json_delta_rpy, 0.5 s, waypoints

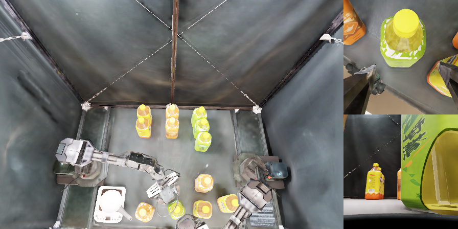R -264 -63 215, 56 32 -77, 52 -85 2, 69. L -165 -2 239, -55 -40 -73, 56 -83 4, 68. Camera -214 13 1251, 43 -1 -90, 1 -100 2

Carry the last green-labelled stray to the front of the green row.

{"right": {"position": {"x": 0.0, "y": 0.4, "z": 9.1}, "rotation": {"roll": 1.0, "pitch": 0.9, "yaw": -0.2}}, "left": {"position": {"x": 2.6, "y": 5.3, "z": -12.8}, "rotation": {"roll": 2.3, "pitch": 0.0, "yaw": 0.0}, "grip": 1.00}}
